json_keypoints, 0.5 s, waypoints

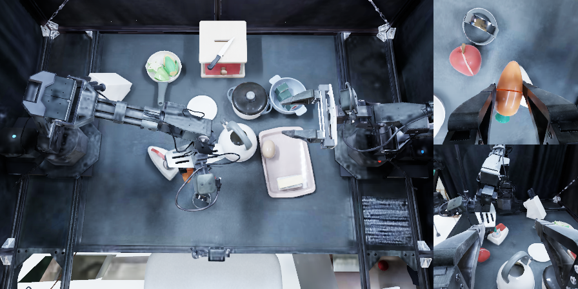R -4 -162 296, 0 100 -1, 100 0 2, 64. L -93 80 114, -23 22 -95, -23 93 28, 33. Camera -291 1 1058, 28 0 -96, 0 -100 0
{"right": {"points": [-3.9, -282.4, 296.9, -45.7, -162.3, 295.4, 38.6, -162.5, 297.2]}, "left": {"points": [-65.2, 53.3, 227.9, -98.9, 104.8, 121.6, -87.0, 55.5, 107.0]}}

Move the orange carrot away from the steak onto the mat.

{"right": {"points": [-3.9, -282.4, 297.0, -45.7, -162.3, 295.6, 38.7, -162.5, 297.3]}, "left": {"points": [-168.9, 146.1, 208.9, -191.6, 176.0, 94.5, -192.1, 156.2, 91.2]}}
